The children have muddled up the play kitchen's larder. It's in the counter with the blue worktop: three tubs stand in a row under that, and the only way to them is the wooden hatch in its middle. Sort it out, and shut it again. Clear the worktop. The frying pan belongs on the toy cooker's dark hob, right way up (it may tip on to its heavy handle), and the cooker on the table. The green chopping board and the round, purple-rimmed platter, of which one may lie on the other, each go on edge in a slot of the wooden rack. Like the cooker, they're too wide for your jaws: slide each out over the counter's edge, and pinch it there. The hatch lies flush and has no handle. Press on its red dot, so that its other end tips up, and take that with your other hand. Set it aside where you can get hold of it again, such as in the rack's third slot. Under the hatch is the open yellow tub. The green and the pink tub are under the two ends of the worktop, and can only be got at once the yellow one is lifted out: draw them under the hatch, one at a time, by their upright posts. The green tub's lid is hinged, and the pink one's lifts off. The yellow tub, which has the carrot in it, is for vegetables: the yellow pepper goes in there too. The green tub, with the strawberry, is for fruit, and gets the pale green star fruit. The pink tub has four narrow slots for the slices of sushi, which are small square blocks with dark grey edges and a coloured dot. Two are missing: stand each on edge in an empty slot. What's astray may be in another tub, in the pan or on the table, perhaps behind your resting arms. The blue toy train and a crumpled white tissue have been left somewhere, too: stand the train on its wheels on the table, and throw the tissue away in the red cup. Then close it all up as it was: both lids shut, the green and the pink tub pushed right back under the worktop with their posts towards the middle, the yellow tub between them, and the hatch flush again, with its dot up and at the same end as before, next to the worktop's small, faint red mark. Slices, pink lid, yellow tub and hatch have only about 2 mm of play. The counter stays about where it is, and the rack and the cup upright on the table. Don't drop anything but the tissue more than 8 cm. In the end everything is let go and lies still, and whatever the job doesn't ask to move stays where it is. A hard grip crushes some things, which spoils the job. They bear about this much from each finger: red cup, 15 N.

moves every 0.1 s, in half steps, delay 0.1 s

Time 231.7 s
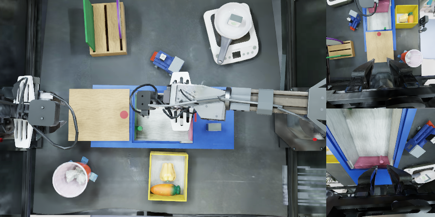C587 R520690263514599500501500600028 L442660256548588499498500400035

L507514497499500506500
L507514497499500506500
L506514499501500506500
R505518497 L506514499501500506500
R511540498 L507514497499500506500
R508554499 L507514497499502506500
R504558501 L507514497499502506500
R502542502 L506516499501500508500
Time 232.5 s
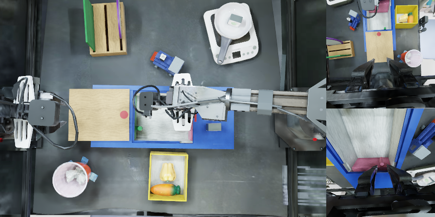C587 R521696263513599500501500600028 L442660255548588499498500400035

R502528498 L506514499501500506500
R502516498501500496472 L506514499501500506500
R502516498501502496472 L506514499499500506500
R502516498501502496486 L506514499499500506500
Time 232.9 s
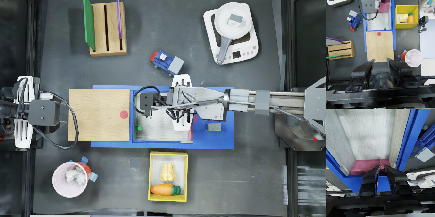C587 R521698263512599500501500600014 L442660256548588499498500400035

R502514498501500496488 L507514497499500506500
R502514498501500496488 L506514499501500506500
R502516498501500496488 L506516499501500506500
R490510498500500498490 L506514499501502506500
R478504498500500502490 L506514499499500506500
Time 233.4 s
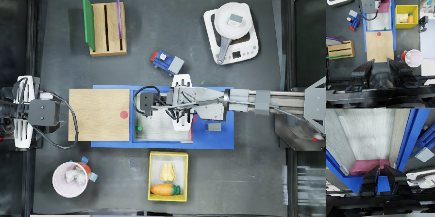C587 R521698263512599500501500600013 L442660256548588499498500400035

R452504498501500506490 L506514499499500506500
R431504498500500510490 L507516497501500508500
R419504496500500514490 L506516499501500506500
R417502498499500516490 L506514499501502506500
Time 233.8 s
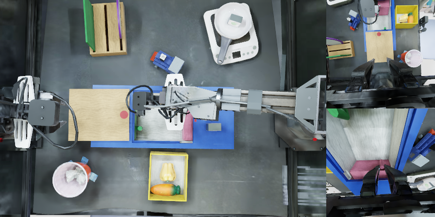C587 R514698263509600500501500600013 L442660256548588499498500400035

R413502497501500516490 L507514497499502506500
R413502497501500516490 L507516497499500508500
R440504498500500510490 L507514497499500506500
R446502497500500510490 L506516499501500508500
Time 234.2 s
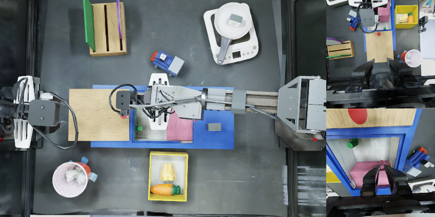C587 R502698263501600500502500600013 L442660256548588499498500400035

R444500494500500510490 L506516499501502508500
R444500496500500510490 L506514499501500506500
R460502497501498508490 L507514497499500506500
R466500496501498506490 L507512497499500506500
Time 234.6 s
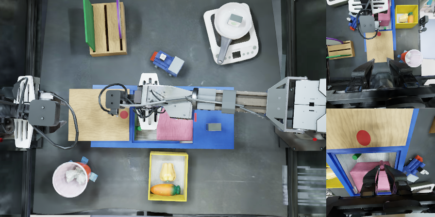C587 R494698264496600500502500600013 L442660256548588499498500400035

R466500494501500506490 L507514497499500506500
R466500496501500508490 L506514499501502506500
R468500497501500506490 L506514499501502506500
R468500497501500506490 L507514497499500506500
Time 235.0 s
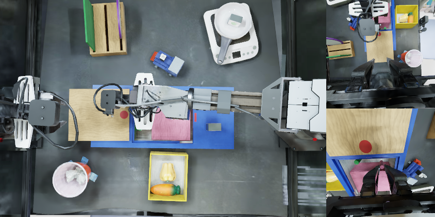C587 R491698264494600500502500600013 L442660256548588499498500400035

R470500497501500506490 L506514499499500506500
R472498497501500506490 L506514499499500506500
R474500496 L506514499501500506500
R481500495 L506514499501500506500
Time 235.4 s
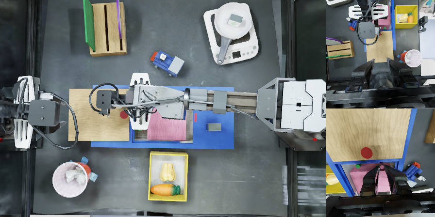C587 R487698264492600500502500600013 L442660255548588499498500400035

R487500496 L506512499501500506500
R489500496 L507514497499502506500
R489500496 L507516497499502508500
R489498496 L507514497499500506500
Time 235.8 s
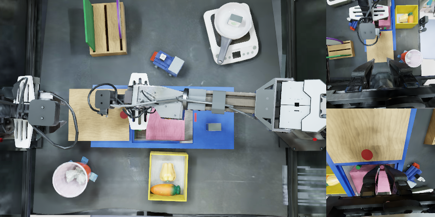C587 R487698264491600500502500600013 L442660256548588499498500400035

R489500496 L506514499501500506500
R489498496 L506516499501500506500
R489498496 L506516499501500508500
R490500496 L506514499499500506500
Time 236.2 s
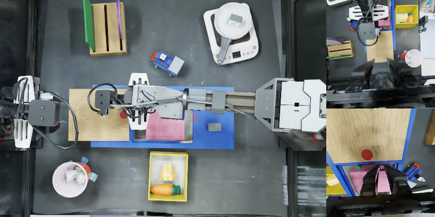C587 R487698264491600500502500600013 L442660256548588499498500400035

R489498496 L506514499499500506500
R489496496 L507516497499500508500
R490500496 L506514499501500506500
R490500496 L506514499501500506500
R489500496 L506516499501500508500
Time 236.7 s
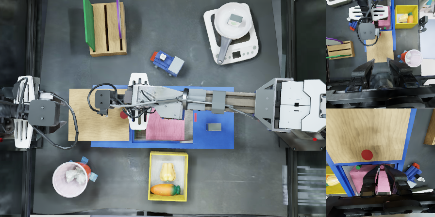C587 R487698264491600500502500600013 L442660256548588499498500400035

R489498496 L506516499499500508500
R489500496 L507514497499500506500
R490500496 L507514497499500506500
R489496496 L506514499501500506500
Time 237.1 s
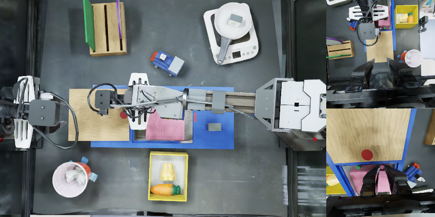C587 R487698264491600500502500600013 L442660256548588499498500400035

R489496496 L506514499501502506500
R489498496 L506514499501502506500
R490500496 L507514497499500506500
R489498494 L507514497499500506500
R490500496 L507514497499500506500
R490498496 L505516497499500508500
R489498496 L507514497501502506500
R487502496 L507514497499500506500
R481504493 L506514499501500506500
R483504495499500504514 L506514499501500506500
R487504494500498502514 L507514497499502506500
R489502494500500502511 L507514497499502506500
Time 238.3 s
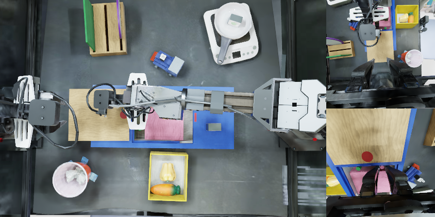C587 R486699264491600500502500600020 L442660256548588499498500400035

R490502496 L507516497499500508500
R491502492 L506514499501500506500
R492502497 L506514499501500506500
R491502494 L506514499501500506500
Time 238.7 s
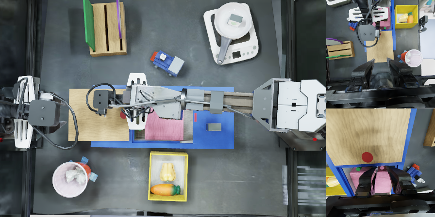C587 R485699264490600500502500600026 L442660256548588499498500400035

R491502494 L506514499499500506500
R491502494 L507514497499500506500
R490502496 L507514497499500506500
R493502495 L506514499499500506500
R492462497 L507514497501502506500
R492424497 L506514499501500506500
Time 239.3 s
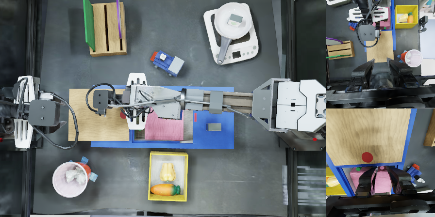C587 R485698264491600500502500600026 L442660256548588499498500400035

R503414529502502502500 L506514499499500506500
R520420560502506502500 L507514497499500506500
R544440607502510500500 L507514497499500506500
R562456645502516500500 L506514499501500506500
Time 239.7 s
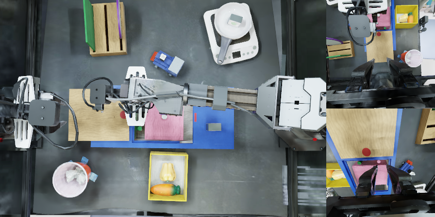C587 R487688268492600501502499600026 L442660256548588499498500400035

R584474650500518498505 L551528497499502516500
R593484644501516496505 L598544497499502528500
R600486627501516496505 L630550498500500533500
R604486615500514498500 L641550496500500533500
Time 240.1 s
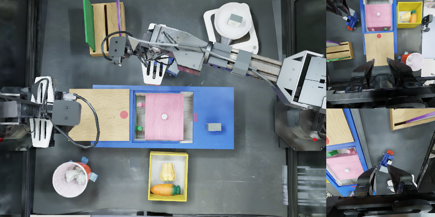C587 R500685294494600502512499599031 L451664256539592499498500400035

R611490607500514498500 L641546496501500531500
R616492601498514498500 L639548494501502531500
R620494590499516496500 L639548492501502531500
R626496583499516496500 L639548492501502531500
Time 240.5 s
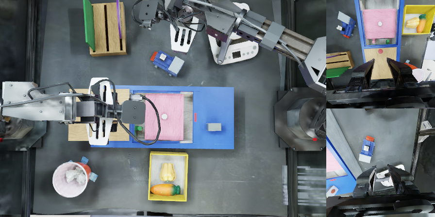C587 R519684314496600503520498598032 L475671256521598499498499400035

R630498569497516495506 L636548491501502531500
R631500561496514497506 L632546490501502531500
R634502549496516497505 L597560490502502523500
R633506539496516497500 L565572489500500512500
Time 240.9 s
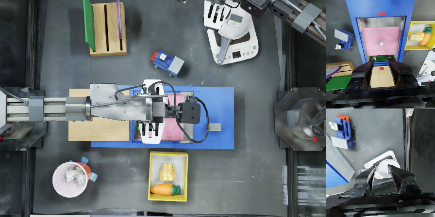C587 R542683327499600502528499596038 L497679257503600499498499400035

R598530521496512497500 L532548489
R567556510496508497500 L518522489
R533546500 L512504490
R513524496 L510502492
